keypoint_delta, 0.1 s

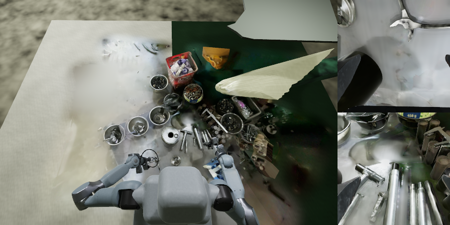R 357 1321 368, -26 56 79, 95 0 31, 101. L -136 1442 186, 40 90 18, -90 42 -10, 101. Camera 1557, 1 91 41, 100 -1 0

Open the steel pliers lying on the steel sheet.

L523520479470492527482527465
